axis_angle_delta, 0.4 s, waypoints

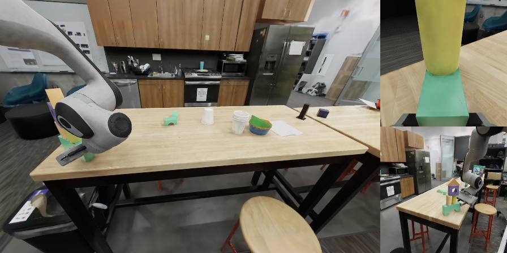R 425 -34 61, 27 77 -58, 94 -34 -2, 36. Camera 43 -465 414, 86 8 -50, 11 -99 3

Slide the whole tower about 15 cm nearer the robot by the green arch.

position: -1.1 -0.1 -0.5; rotation: -0.46 -0.37 0.81 2.0; gripper: 3.2
